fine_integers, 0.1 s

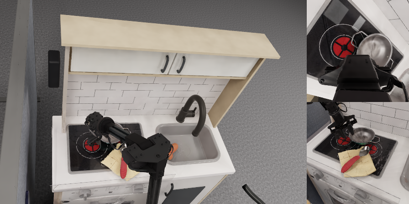R 330 93 55, 21 -25 -94, 61 -72 33, 27. Camera -203 242 891, 61 -32 -73, -19 -95 26
33044,9336,5500,26481,9709,1641,2660

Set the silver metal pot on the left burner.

33086,9336,5366,26454,9718,1628,2650
